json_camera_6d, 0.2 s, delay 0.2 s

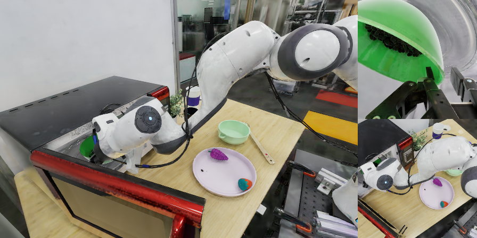R -306 141 603, -69 41 59, -6 79 -61, 30. Camera 554, 0 -85 -53
{"arm": {"position": [-0.306, 0.141, 0.603], "rotation": [0.721, 0.459, 0.520, -0.057, 0.786, -0.615], "gripper": 0.030}}

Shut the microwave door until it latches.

{"arm": {"position": [-0.242, 0.116, 0.558], "rotation": [0.721, 0.458, 0.519, -0.060, 0.788, -0.613], "gripper": 0.030}}
